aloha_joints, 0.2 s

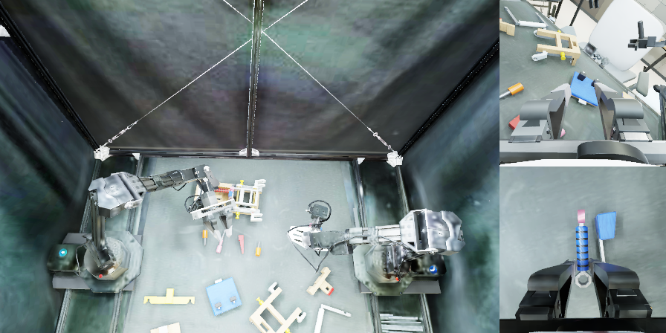R joints -6 -3 43 -19 54 113, 77 -208 54, 26 -8 -96, -29 -96 1, 13. L joints 39 22 16 -63 90 -79, 59 80 161, -88 -33 -34, -46 75 48, 30. Camera -215 28 1236, 44 -2 -90, 1 -100 3
[0.683, 0.388, 0.288, -1.105, 1.575, -1.385, 0.49, -0.108, -0.047, 0.744, -0.324, 0.940, 1.972, 0.21]

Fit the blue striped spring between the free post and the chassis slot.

[0.700, 0.404, 0.338, -1.269, 1.625, -1.259, 0.50, -0.108, -0.047, 0.744, -0.324, 0.940, 1.972, 0.00]
